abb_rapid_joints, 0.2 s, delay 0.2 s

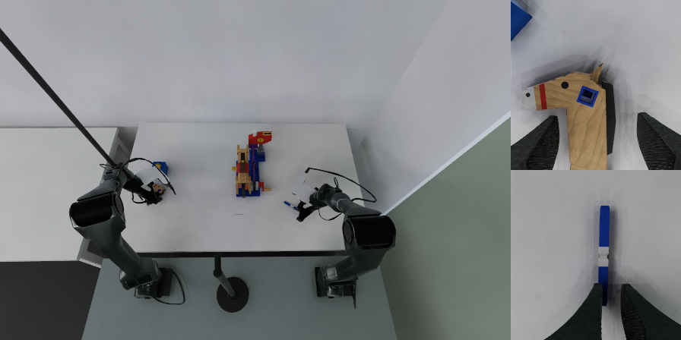R joints 5 94 -35 31 27 -81, 263 -226 21, 19 26 -95, 85 -53 2, 18. L joints 19 104 -53 -23 42 81, 313 353 23, 15 -15 -98, -70 -72 0, 60. Camera -120 -36 980, 50 -1 -87, 0 -100 1
T_ROB_R: MoveAbsJ [4.7,94.2,-35.3,30.6,27.2,-80.8], vmax, fine, tool0;
T_ROB_R: g_MoveTo 17.9;
T_ROB_L: MoveAbsJ [18.6,103.6,-52.9,-22.9,42.3,80.7], vmax, fine, tool0;
T_ROB_L: g_MoveTo 60.4;

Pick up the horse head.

T_ROB_R: MoveAbsJ [5.4,95.1,-34.8,32.6,26.4,-82.0], vmax, fine, tool0;
T_ROB_R: g_MoveTo 16.4;
T_ROB_L: MoveAbsJ [18.3,105.0,-52.6,-24.1,40.3,81.9], vmax, fine, tool0;
